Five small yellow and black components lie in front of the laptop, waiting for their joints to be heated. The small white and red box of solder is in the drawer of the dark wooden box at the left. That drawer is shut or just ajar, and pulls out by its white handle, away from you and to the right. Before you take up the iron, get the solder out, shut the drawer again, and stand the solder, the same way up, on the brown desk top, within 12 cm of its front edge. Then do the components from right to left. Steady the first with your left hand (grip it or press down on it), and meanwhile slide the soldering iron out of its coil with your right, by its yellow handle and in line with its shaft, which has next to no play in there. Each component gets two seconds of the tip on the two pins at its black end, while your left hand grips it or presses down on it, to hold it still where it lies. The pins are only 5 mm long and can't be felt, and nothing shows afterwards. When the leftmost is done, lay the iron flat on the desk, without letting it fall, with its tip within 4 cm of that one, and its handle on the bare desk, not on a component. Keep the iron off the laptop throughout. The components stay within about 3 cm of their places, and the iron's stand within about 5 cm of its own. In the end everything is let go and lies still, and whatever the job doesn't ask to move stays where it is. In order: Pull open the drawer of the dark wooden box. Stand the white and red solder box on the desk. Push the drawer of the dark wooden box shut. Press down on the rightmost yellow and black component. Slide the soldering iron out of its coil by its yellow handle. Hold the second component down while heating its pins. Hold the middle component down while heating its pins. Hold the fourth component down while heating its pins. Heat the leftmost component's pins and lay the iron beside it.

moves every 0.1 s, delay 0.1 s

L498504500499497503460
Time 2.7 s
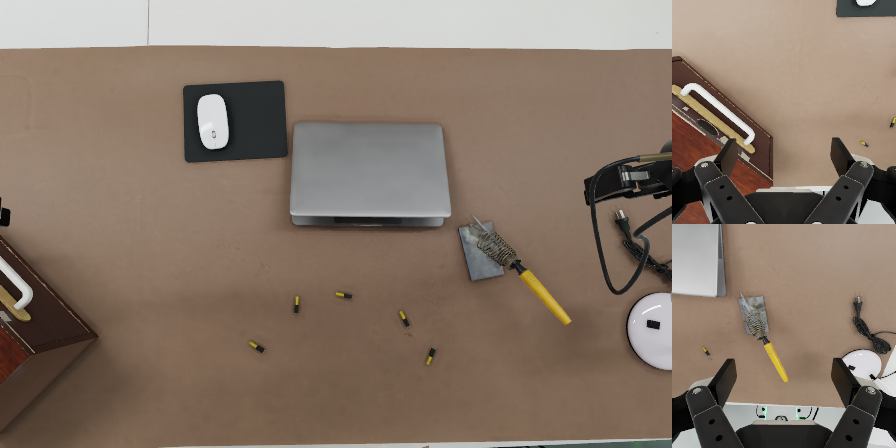C583 R594641275501600494600499508088e600578160 L389633265504600496600496504088e396578150

L496508499498494506460
L492515499496489511460
L491520498495486514461
L491523498494484516475
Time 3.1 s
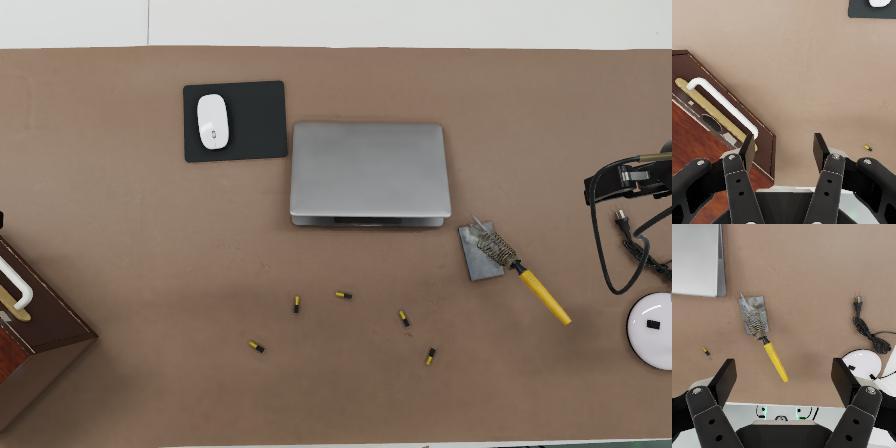C583 R594641275501600494600499508088e600578160 L387635265499600494599501511053e396578150

L491524499493483517487
L490524498493482517495
L489523498493482517500
L488522498493482517500
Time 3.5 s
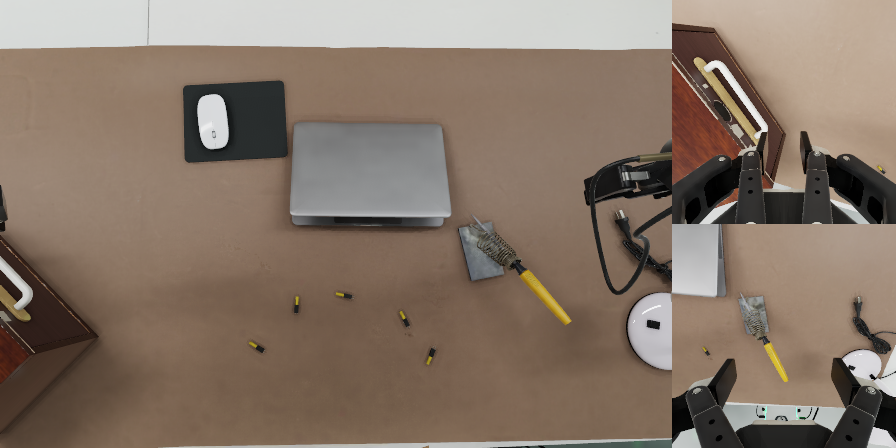C583 R594641275501600494600499508088e600578160 L384642264485598486595518526034e397579154

L488521498494482518500
L488520499494482518500
L489518500494483518500
L489518501493483518500
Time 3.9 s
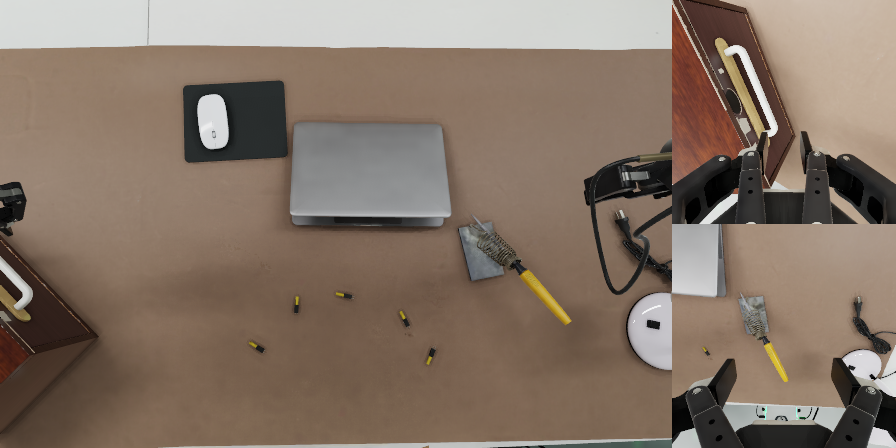C583 R594641275501600494600499508088e600578160 L381650262473593476584535541034e397581160

L489517502493482518500
L488518503493482518500
L488519503494482518500
L485523499495486515500
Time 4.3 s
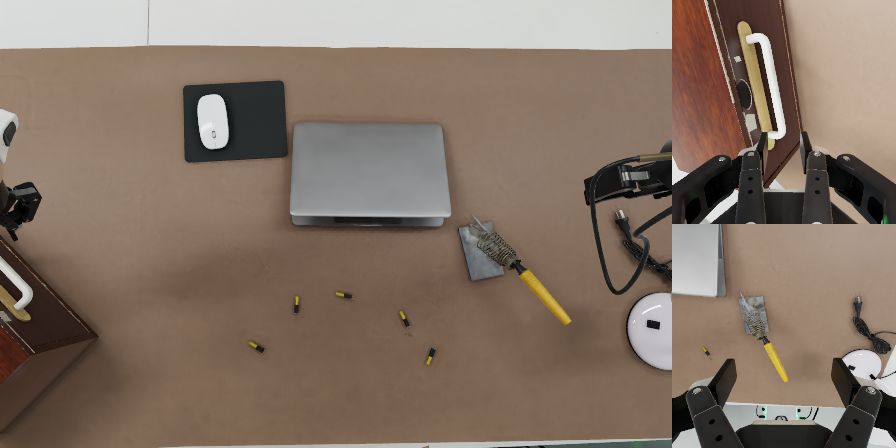C583 R594641275501600494600499508088e600578160 L377657261463586464569551551034e398584167

L483525496496489511500
L483523492497493508500
L483519490498494507500
L487512491499496505500
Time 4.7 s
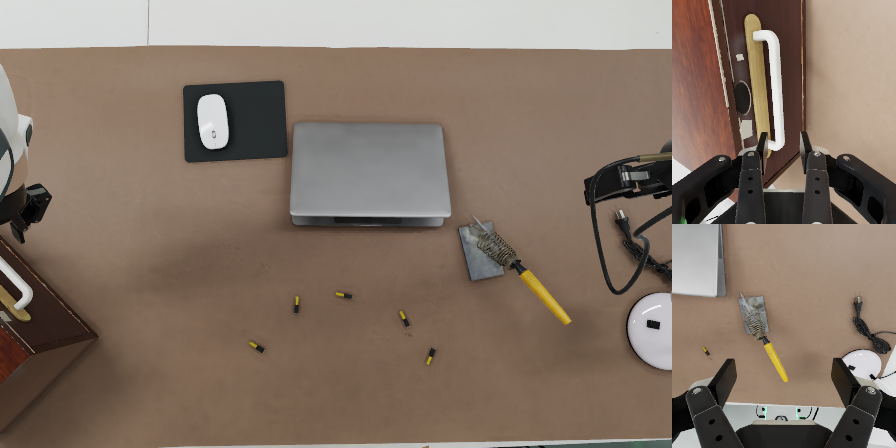C583 R594641275501600494600499508088e600578160 L374665260460580456558560555034e398587174

L489510492501498504500
L489510493501499503500
L489510493502500503500
L489509492502500503500
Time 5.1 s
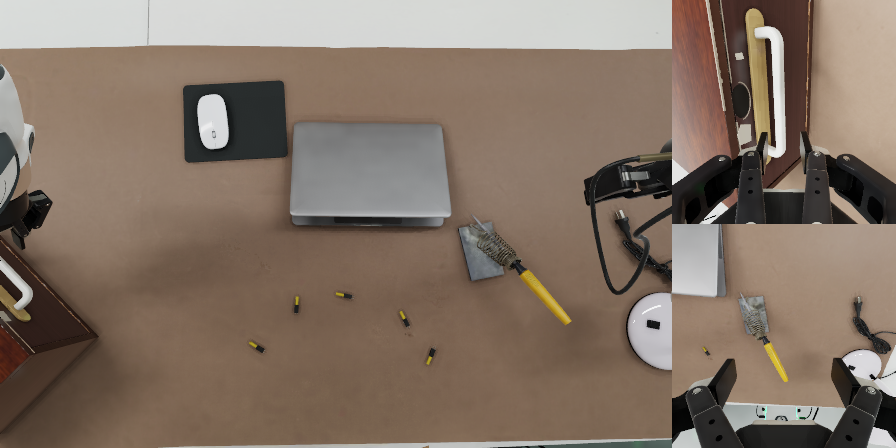C583 R594641275501600494600499508088e600578160 L372669258459579454556561556034e398587174

L490508492502500503500
L491506491
L491505490
L491503491
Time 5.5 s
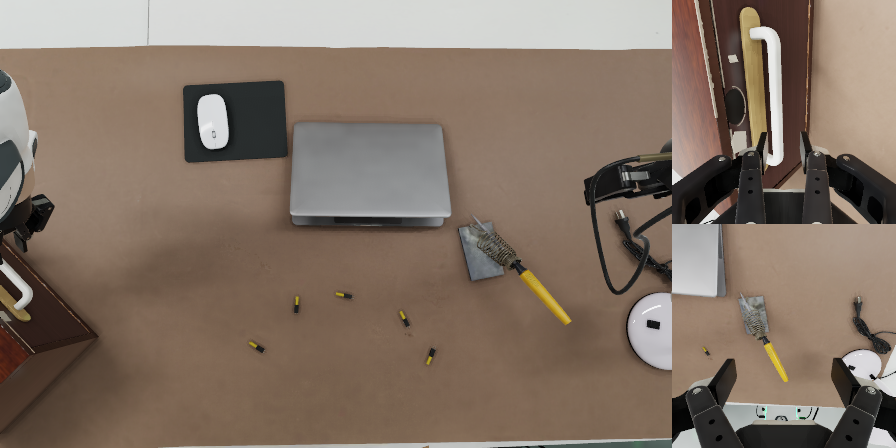C583 R594641275501600494600499508088e600578160 L370672257459578454555562556034e397587174

L492500492
L493498493
L494496493
L495496494
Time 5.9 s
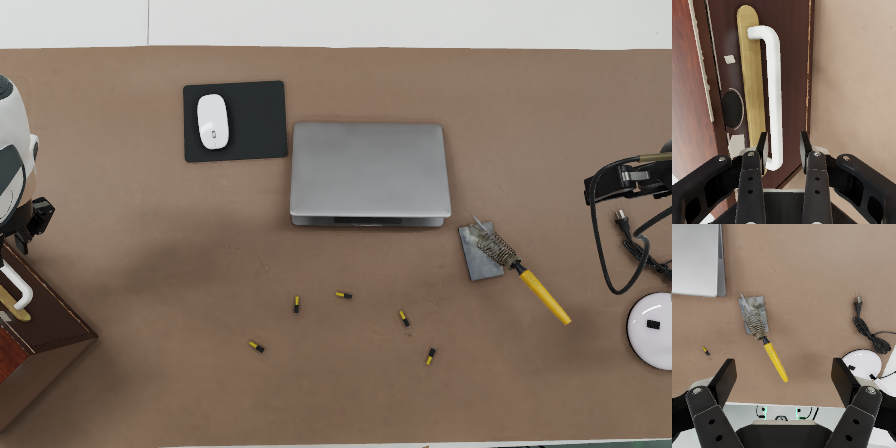C583 R594641275501600494600499508088e600578160 L370674256459578454555562556034e397587174

L495496494
L495496494
L496496495
L497497496
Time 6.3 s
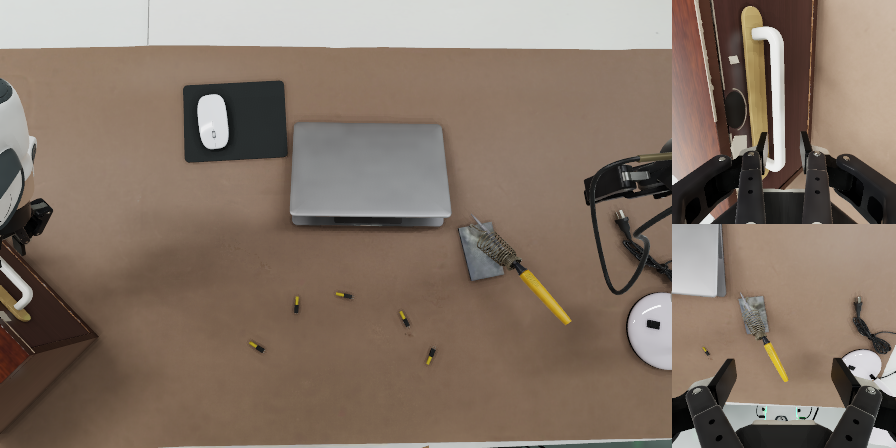C583 R594641275501600494600499508088e600578160 L369673256458578455554562556034e397586173

L499498498
L499500499
hold
L500502502
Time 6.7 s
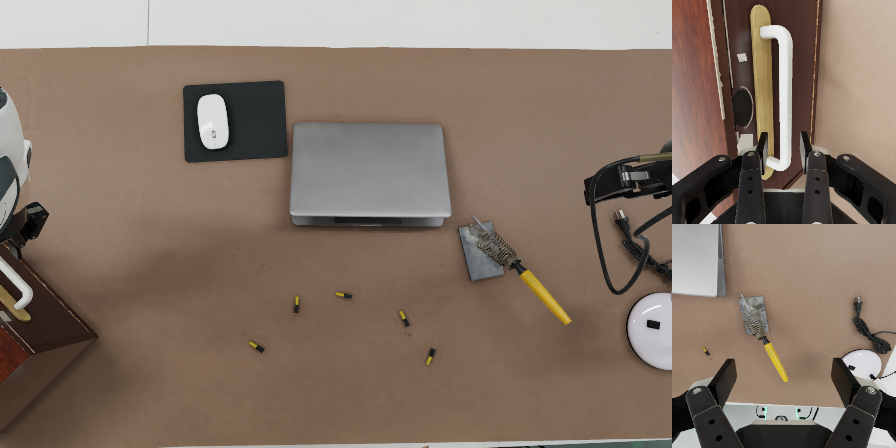C583 R594641275501600494600499508088e600578160 L368672254457579456554562557034e397585171

L500501502
L500501502
L500501502
L500501502
L500501502
L500501502
L500501502
L500501502
L500501502
L500501502
L500501502
L500500502
L500500502
L500499502
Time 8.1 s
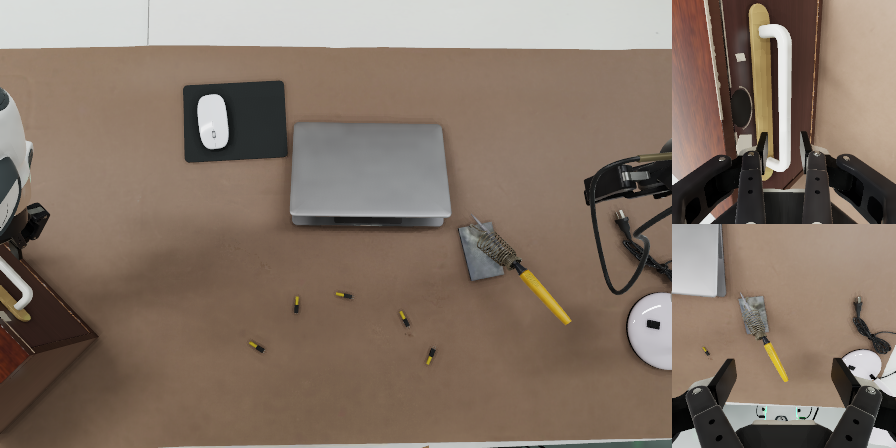C583 R594641275501600494600499508088e600578160 L368673254457578455554562557034e397585171

L500499502
L500499502
L500499502
hold
hold
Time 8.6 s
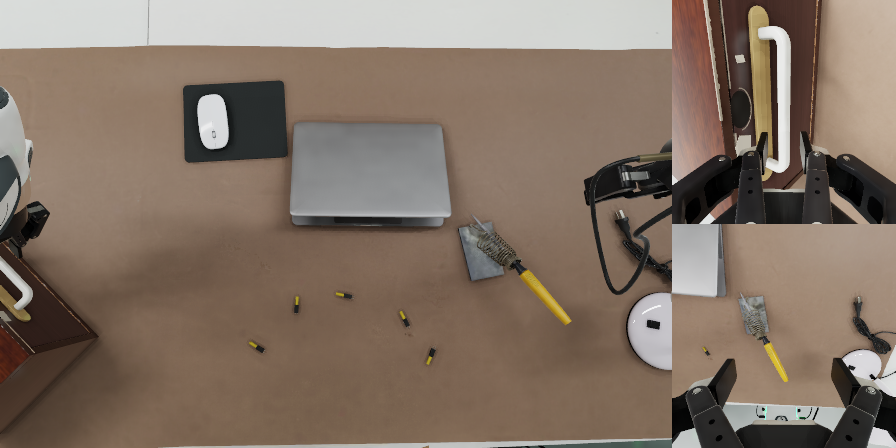C583 R594641275501600494600499508088e600578160 L368673255457579456554562557034e397585171

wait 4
L497505495
L494511492
L492516489
L491518488
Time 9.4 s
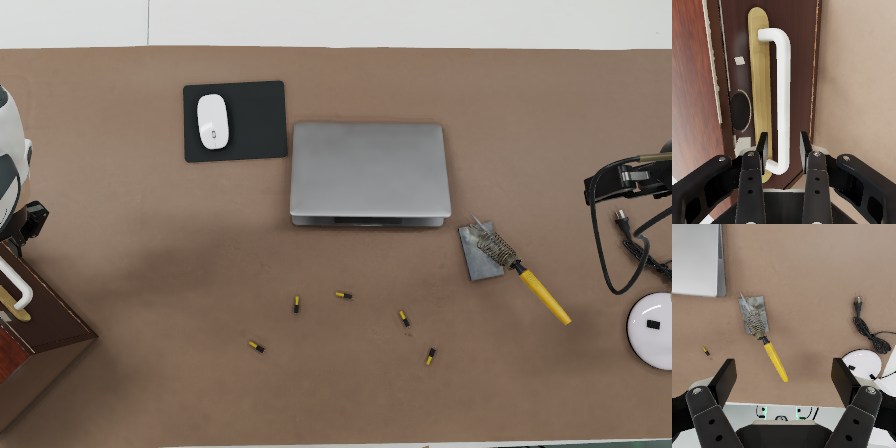C583 R594641275501600494600499508088e600578160 L367674255457578455554562557034e397586172

L492518488
L495514490
L496511490
L496510490
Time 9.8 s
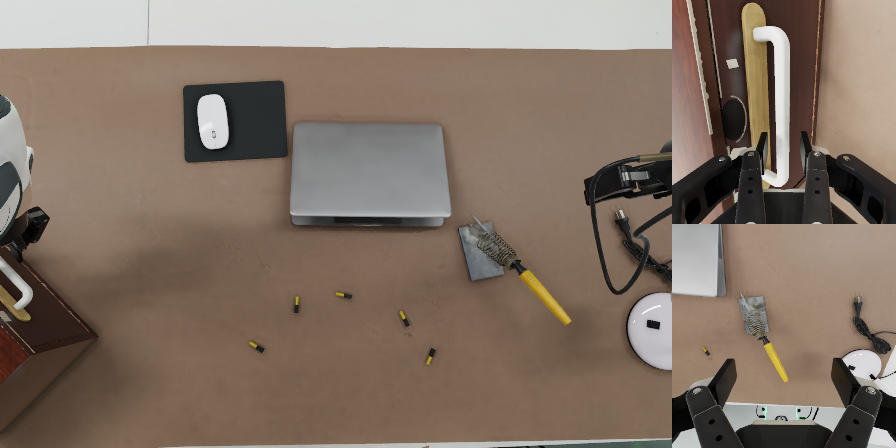C583 R594641275501600494600499508088e600578160 L365678253457578454554563557034e397586172

L496510490
L495511489
L495511489
L497508489
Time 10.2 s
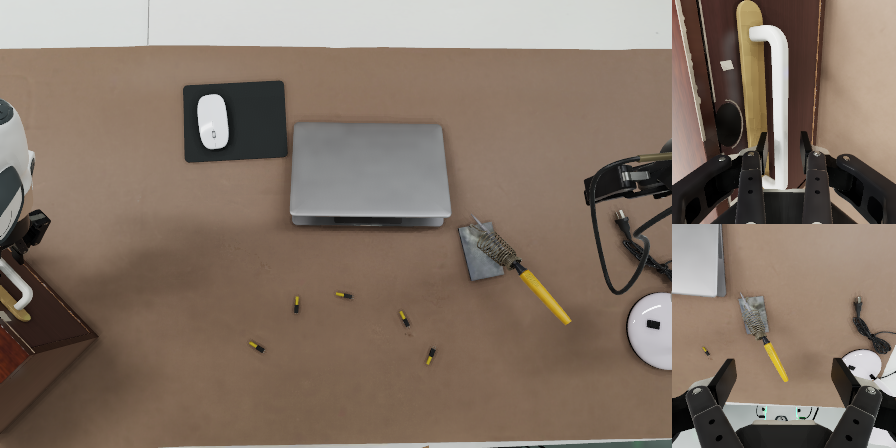C583 R594641275501600494600499508088e600578160 L364680252457578454554563556034e396586172

L498505490
L499503492
L500502492
L500502492
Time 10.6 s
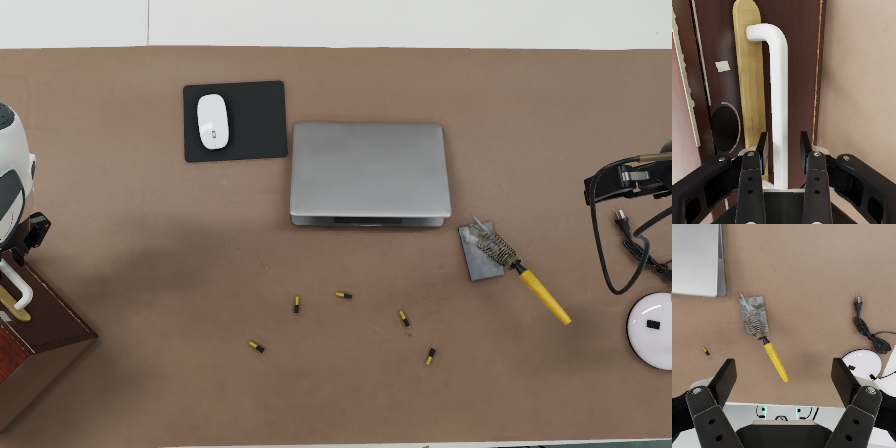C583 R594641275501600494600499508088e600578160 L363681252457578454554563556034e396586171

L500501492
L500499492
L500497494
L500497497
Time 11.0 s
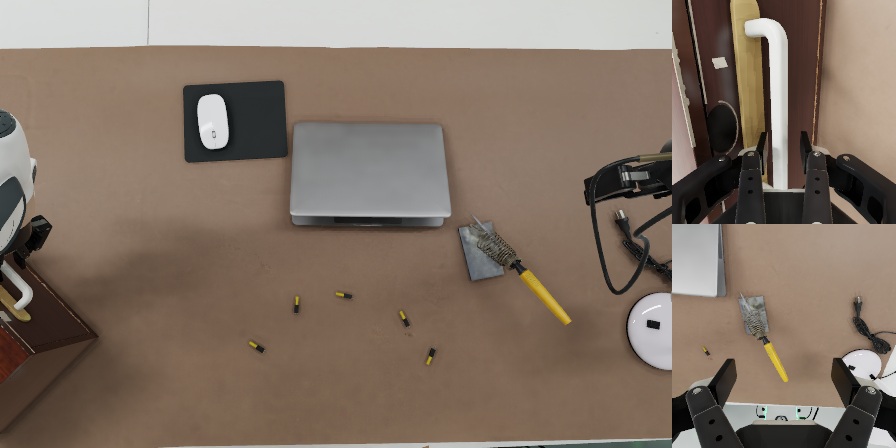C583 R594641275501600494600499508088e600578160 L363682250457578455554562557034e396585170

hold
hold
L501502502
L501502502
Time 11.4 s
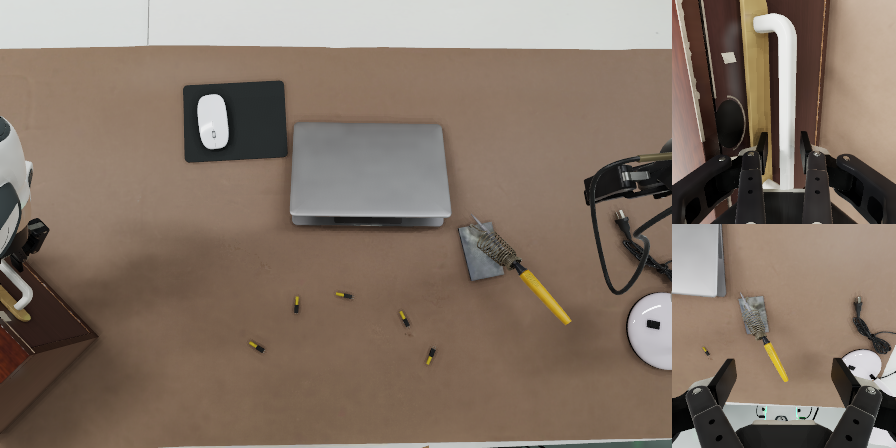C583 R594641275501600494600499508088e600578160 L363681249457579456554562557034e396584168

L501502502
L501502502
L501502502
L500502502
L500502502
L500502502
L500502502
L499501502
L499500502
L499499502
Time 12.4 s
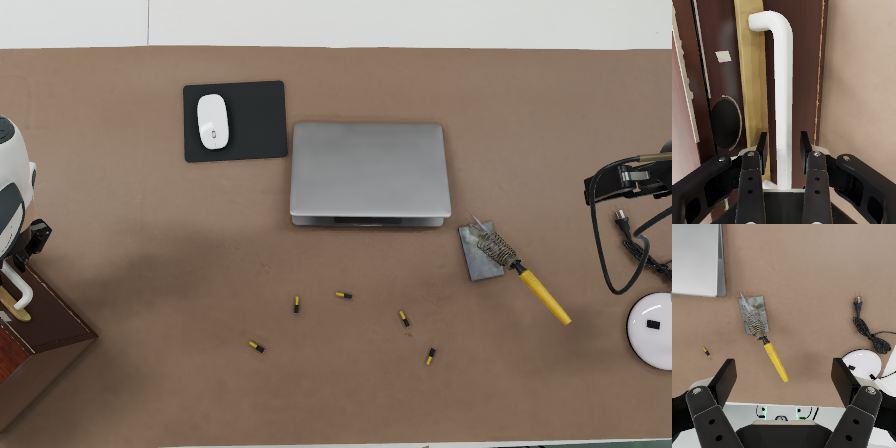C583 R594641275501600494600499508088e600578160 L364682249457578455554562557034e396584169

L500498502
L500498502
L500498502500500499466
L500498502500500499466
L500499501500500499466
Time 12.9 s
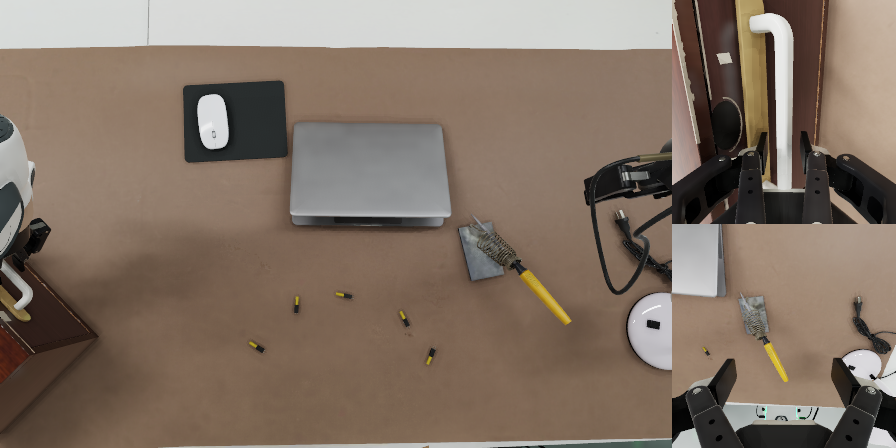C583 R594641275501600494600499508088e600578160 L363682250457579456554562557027e396584169

L501500500499500499481
L501499499499500500486
L501499499499500500486
L501499499499500500486
L501499500
L501499500
L501499500
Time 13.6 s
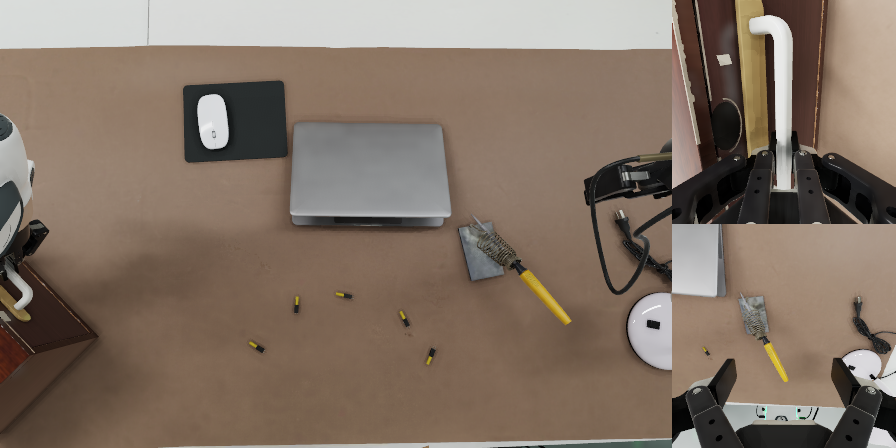C583 R594641275501600494600499508088e600578160 L363682250457579456554562557015e396584169

L501499500
L501500500
L501500500
L501500500
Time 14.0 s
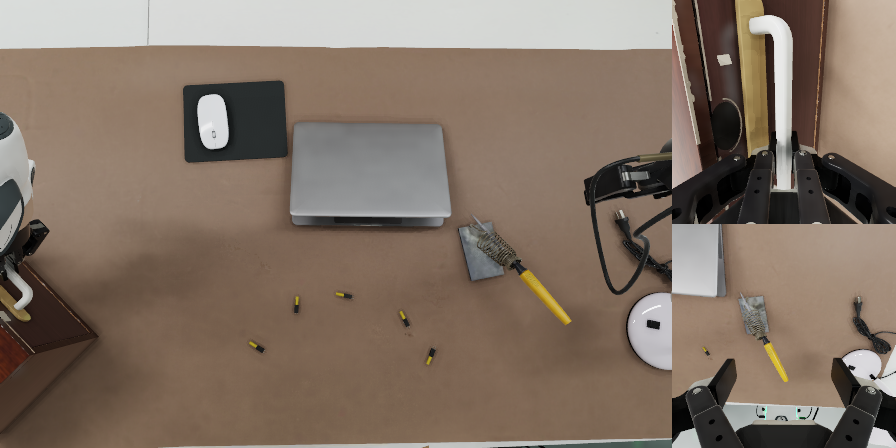C583 R594641275501600494600499508088e600578160 L363682250457578455554562557015e396585170

L501500500
L509500509
L518500518
L528500529
L536501537
L533501534
L535501535
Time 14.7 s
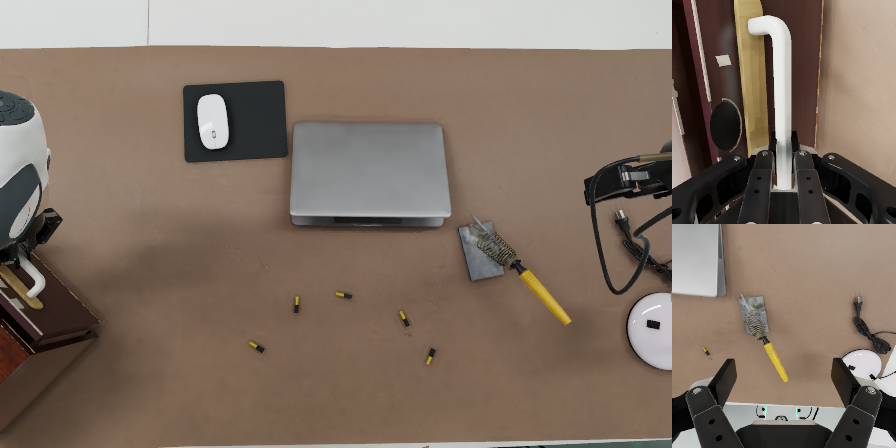C583 R594641275501600494600499508088e600578160 L369682256456578455554563556015e397587175

L535501536
L530501531
L530501531
L529501529
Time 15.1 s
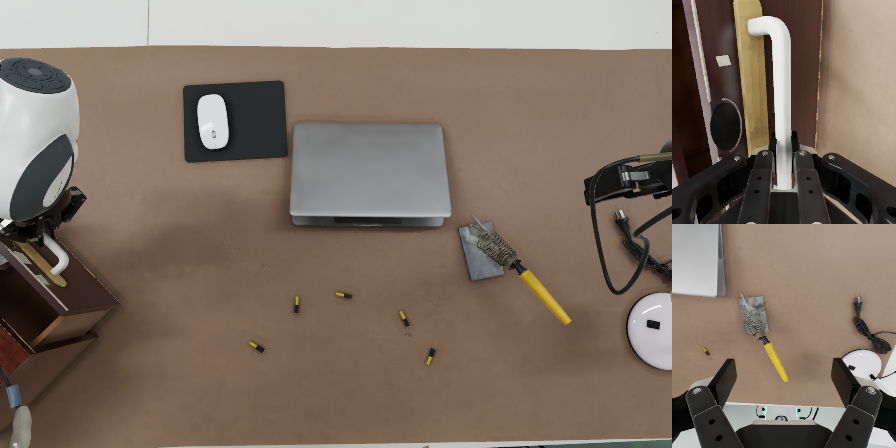C583 R594641275501600494600499508088e600578160 L377682265456577455554563555015e400593183

L527501528
L525501525
L522500522502498499490
L519500519502498498490
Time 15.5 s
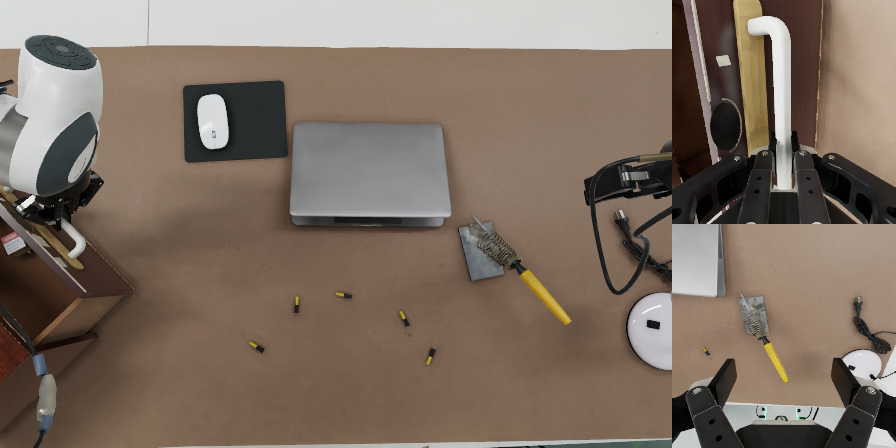C583 R594641275501600494600499508088e600578160 L384682272456577454554564555015e402599189

L517500516502498498490
L515499514502498498490
L514499513503498499490
L514499512503498499490
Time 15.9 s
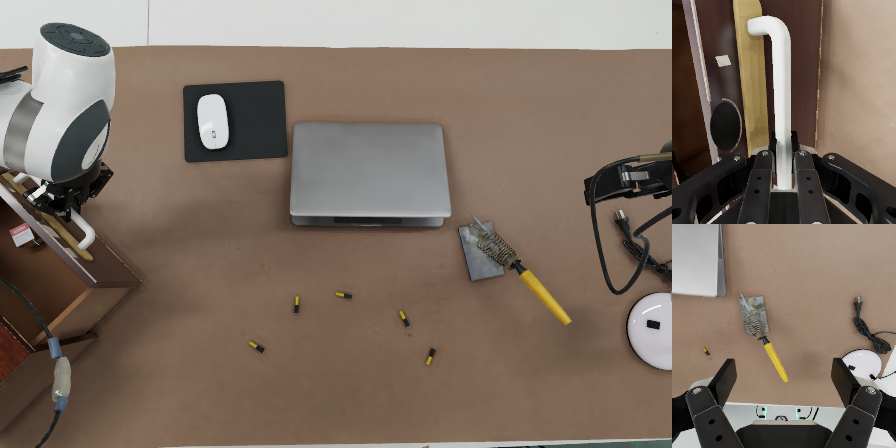C583 R594641275501600494600499508088e600578160 L387683275456577454554564554015e403602192

L513499512503498499490
L512499511503498499490
L510499509502498499490
L509499508502498499490
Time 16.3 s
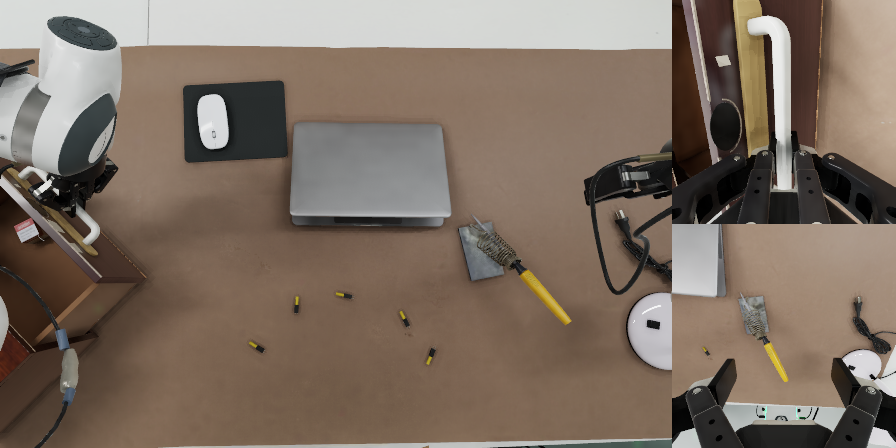C583 R594641275501600494600499508088e600578160 L388683276456577454554564555015e404603194

L508499506503498499490
L507499505503498499490
L506499504503498499490
L506499504503498499490
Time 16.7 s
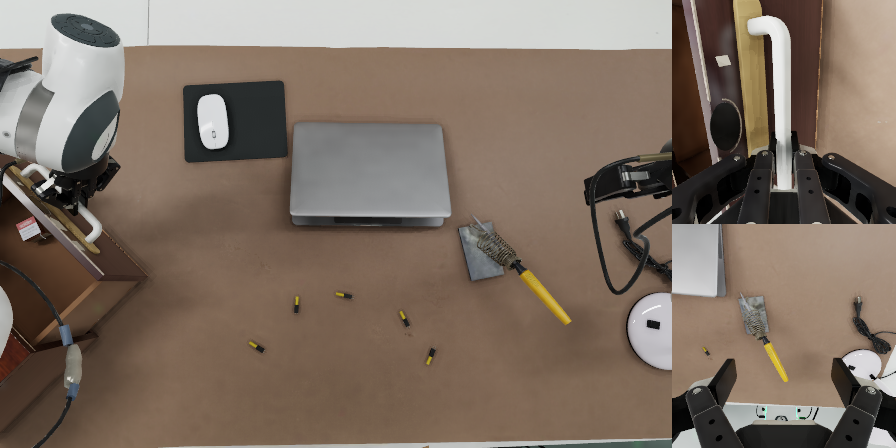C583 R594641275501600494600499508088e600578160 L389683277456577454554564555015e404604195

L505499504503498499490
L504500503
L503501502
L502501501
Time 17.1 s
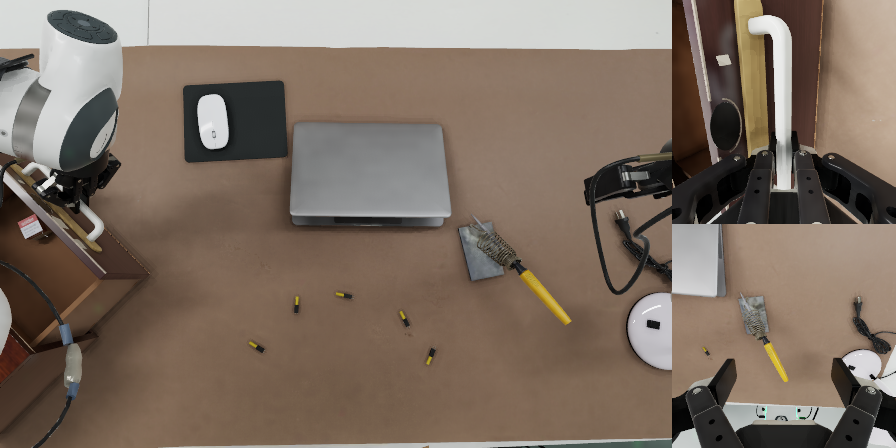C583 R594641275501600494600499508088e600578160 L390682278457578455554562556015e404604195

hold
hold
hold
hold
